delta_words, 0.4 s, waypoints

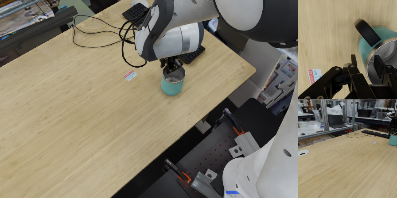R 72 744 520, 0 100 0, 64 -1 -77, 34. Camera 842, 0 89 46, 100 0 0

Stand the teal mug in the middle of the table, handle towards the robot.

R left 1 up 2 away 1 tipaway 0 close 3
